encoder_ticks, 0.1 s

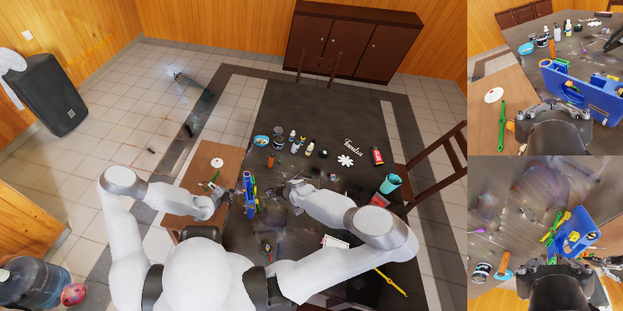R joints -80 -47 25 120 -62 8 5, 481 -250 153, 52 35 -78, -52 85 4, 18. L joints -46 -66 98 -116 -111 0 -44, 514 -81 95, 65 -45 -60, -66 -73 -16, 0. Camera -119 -62 1162, 63 -1 -77, 1 -100 2
1143,1518,2334,3412,1343,2142,2103,18,1523,1298,3167,726,786,2049,1547,0

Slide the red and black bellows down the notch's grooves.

1065,1582,2288,3265,1470,2066,2023,17,1523,1298,3167,726,786,2049,1547,0
